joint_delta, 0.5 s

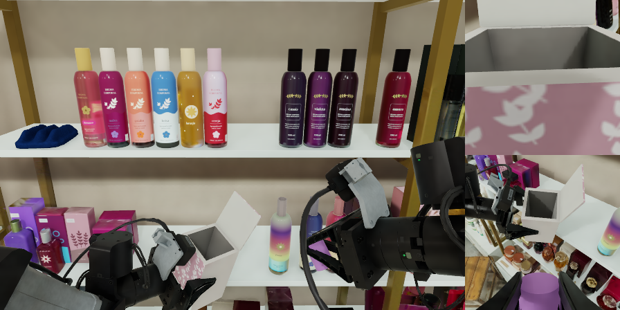R joints 8 50 68 -48 -31 -15, 237 -125 253, 66 62 -42, 68 -73 -2, 26. L joints -12 95 41 42 40 25, 405 56 84, 61 -78 -16, -78 -55 -29, 83. Camera -124 -7 498, 95 -1 -32, -1 -100 0

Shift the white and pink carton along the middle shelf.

R611518400613545504474 L402349373546319717486
